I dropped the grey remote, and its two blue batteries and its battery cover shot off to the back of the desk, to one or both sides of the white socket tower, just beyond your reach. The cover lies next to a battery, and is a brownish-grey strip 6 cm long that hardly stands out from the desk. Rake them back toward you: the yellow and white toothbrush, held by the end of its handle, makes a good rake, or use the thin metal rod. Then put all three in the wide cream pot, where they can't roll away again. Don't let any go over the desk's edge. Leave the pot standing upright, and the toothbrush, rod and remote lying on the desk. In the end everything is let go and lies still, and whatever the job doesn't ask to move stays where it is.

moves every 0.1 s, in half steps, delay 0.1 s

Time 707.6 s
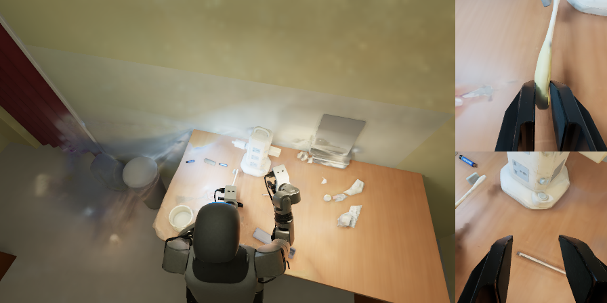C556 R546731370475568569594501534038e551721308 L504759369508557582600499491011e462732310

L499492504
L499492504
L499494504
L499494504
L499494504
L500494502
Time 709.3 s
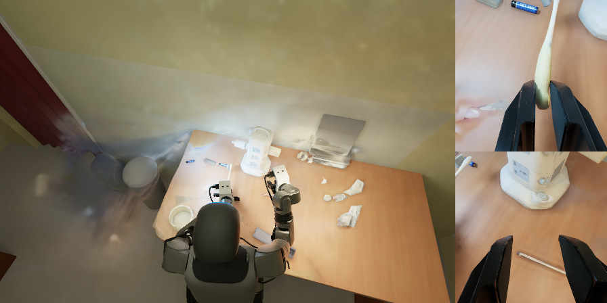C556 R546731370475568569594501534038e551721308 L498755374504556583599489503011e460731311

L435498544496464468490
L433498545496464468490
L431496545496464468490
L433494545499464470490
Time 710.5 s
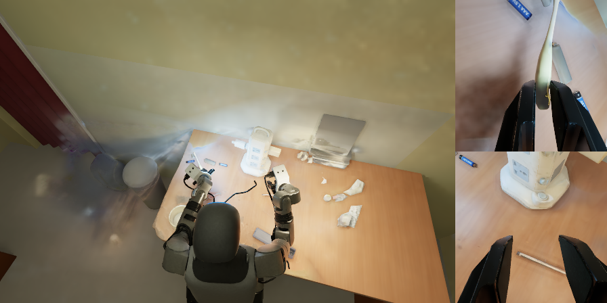C556 R546731370475568569594501534038e551721308 L469753395487563576564447555011e460727318

L468508516501492496490
L478506512501492496490
L484506511
L485506509
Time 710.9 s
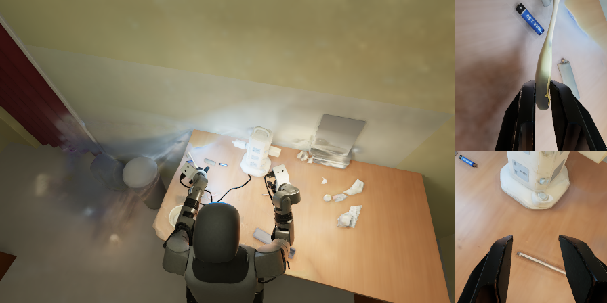C556 R546731370474568569594501534038e551721308 L464755397485564575559445559011e459725319

L487508508
L485506509
L487508508
L491504506
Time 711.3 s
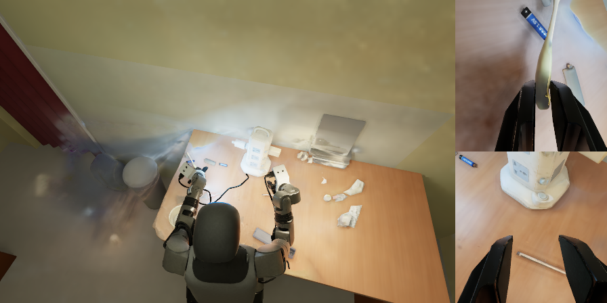C556 R546731370474568569594501534038e551721308 L462757398484564575559445559011e459724320

L495500505
L497494505
L497494505
L496494503
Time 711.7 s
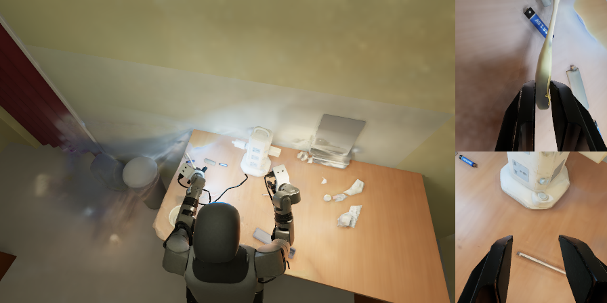C556 R546731370474568569594501534038e551721308 L461758399485564575558445559011e459724321

L496494503
L498496502
L500496502
L502496502
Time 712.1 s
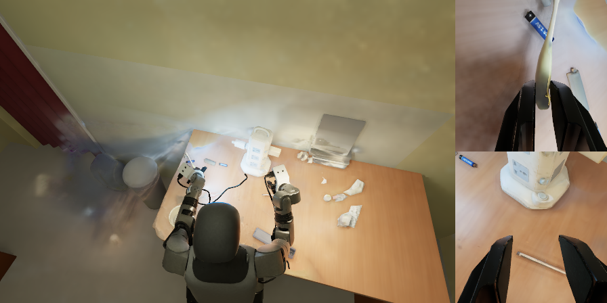C556 R546731370474568569594501534038e551721308 L461758399484564575559445559011e459724321

hold
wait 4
L500508500
L500516502
L502524500
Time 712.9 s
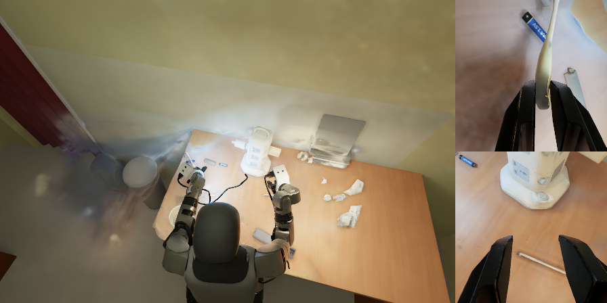C556 R546731370474568569594501534038e551721308 L461757399484563576559444559011e459723321

L502530498
L503520493
L502512489
L508506478
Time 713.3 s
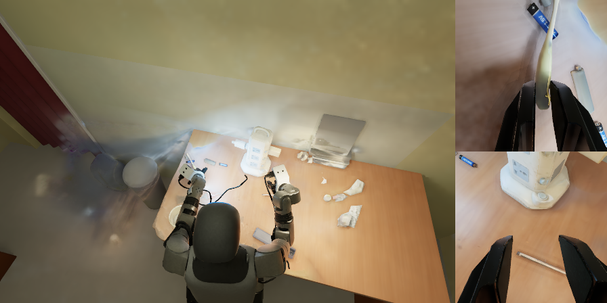C556 R546731370474568569594501534038e551721308 L461760399485563576558444559011e460724321

L513504469
L517504458
L518504456
L516502467
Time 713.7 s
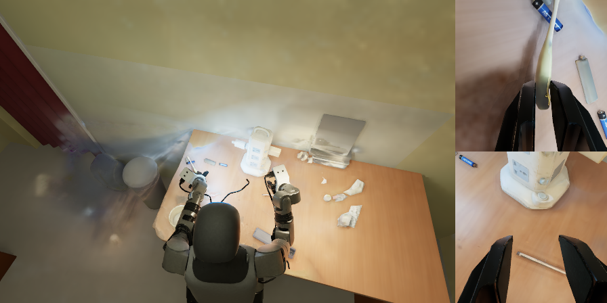C556 R546731370474568569594501534038e551721308 L463761394484563576558444559011e459728316

L513500473
L511502474
L509504474
L508504478
